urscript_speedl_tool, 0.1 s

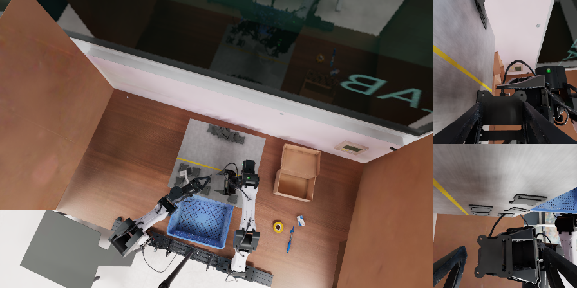R -8 1268 158, -82 57 7, -7 2 -100, 78. L -57 1263 176, 85 13 51, 16 -99 -3, 39. Camera 1475, -1 96 27, 100 1 0

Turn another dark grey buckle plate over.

speedl(in_tool([-0.019, 0.011, 0.031, -0.02, 0.04, 0.01]), a=5) # right
rq_move(42) # right
speedl(in_tool([0.000, 0.000, 0.000, 0.07, 0.02, 0.03]), a=5) # left
rq_move(255) # left
